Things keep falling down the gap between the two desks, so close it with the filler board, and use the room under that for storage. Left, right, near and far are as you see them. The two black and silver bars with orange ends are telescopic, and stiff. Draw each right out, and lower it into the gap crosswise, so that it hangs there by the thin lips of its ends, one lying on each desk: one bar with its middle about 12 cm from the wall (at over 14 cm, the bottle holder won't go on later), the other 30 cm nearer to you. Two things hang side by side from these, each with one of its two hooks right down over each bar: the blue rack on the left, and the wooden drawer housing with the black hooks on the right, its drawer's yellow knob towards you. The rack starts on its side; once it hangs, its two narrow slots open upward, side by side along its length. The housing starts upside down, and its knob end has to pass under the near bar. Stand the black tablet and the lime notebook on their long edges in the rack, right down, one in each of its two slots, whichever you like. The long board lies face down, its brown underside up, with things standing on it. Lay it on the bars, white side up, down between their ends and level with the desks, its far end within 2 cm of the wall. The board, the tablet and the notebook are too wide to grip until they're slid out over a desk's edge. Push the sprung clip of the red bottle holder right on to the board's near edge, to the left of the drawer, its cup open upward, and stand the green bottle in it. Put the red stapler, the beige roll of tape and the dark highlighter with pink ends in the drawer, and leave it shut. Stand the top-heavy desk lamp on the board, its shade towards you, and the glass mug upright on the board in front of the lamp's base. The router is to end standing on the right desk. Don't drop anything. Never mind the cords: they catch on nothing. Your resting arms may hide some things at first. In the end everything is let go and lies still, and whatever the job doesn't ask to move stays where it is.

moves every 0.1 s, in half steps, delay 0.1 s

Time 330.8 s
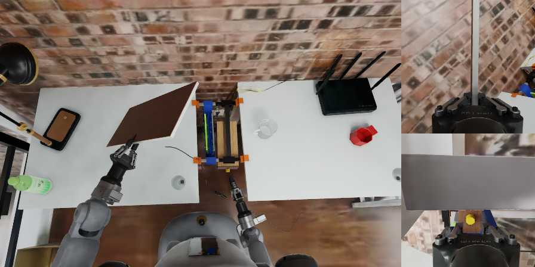C572 R540809298468500595499600500034e566738172 L444711323536516592568564463012e389708167

L520468549489510469490
L520478543487508467490
L519488535487508467490
L518494529487508467490
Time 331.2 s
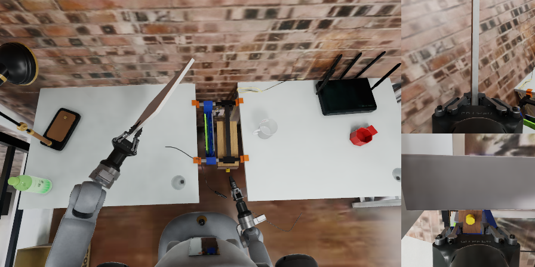C572 R540809298468500595499600500034e566738172 L449705332546514588578542453012e386714181

L516506521487506465490
L517512517487506465490
L519520509485506465490
L518524505485506465490
